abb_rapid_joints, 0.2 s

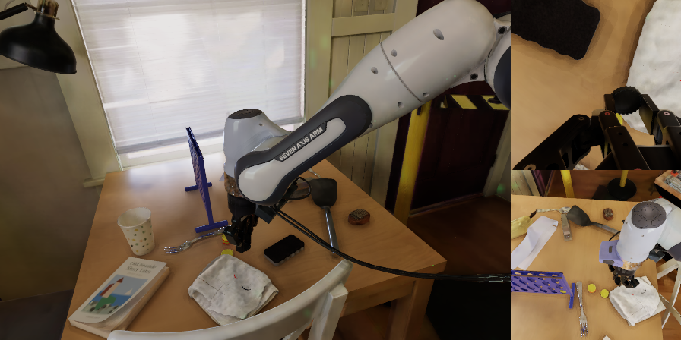R joints 3 49 -3 -82 4 137 2, 749 11 66, 9 1 -100, 4 100 2, 30. Camera 418 521 595, 43 -77 -47, -89 -45 -7
MoveAbsJ [3.2,48.7,-3.4,-82.3,4.0,136.6,1.7], vmax, fine, tool0;
g_MoveTo 30.2;

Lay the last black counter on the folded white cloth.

MoveAbsJ [5.1,47.3,-2.1,-83.3,1.6,134.5,-2.1], vmax, fine, tool0;
g_MoveTo 0.1;
